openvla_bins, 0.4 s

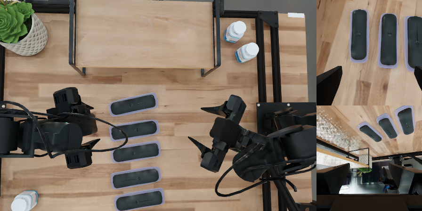R 105 49 659, -74 -28 61, -42 90 -11, 78. L -172 50 666, 45 -6 89, 21 98 -5, 79. Camera 851, 9 -8 -99

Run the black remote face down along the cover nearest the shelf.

done
